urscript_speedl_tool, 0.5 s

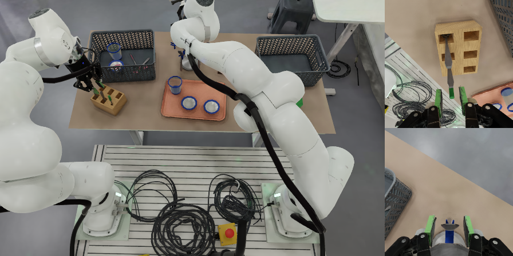R -48 884 971, -28 83 48, 86 0 51, 42. L -381 883 622, 25 96 -13, 46 0 89, 27. Camera 1047, 1 89 45, 100 -1 0

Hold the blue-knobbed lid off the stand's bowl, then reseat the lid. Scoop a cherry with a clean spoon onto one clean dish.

speedl(in_tool([0.008, 0.000, -0.084, 0.01, -0.03, -0.01]), a=5) # right
rq_move(124) # right
speedl(in_tool([0.000, 0.000, 0.000, 0.00, 0.00, 0.00]), a=5) # left
rq_move(172) # left
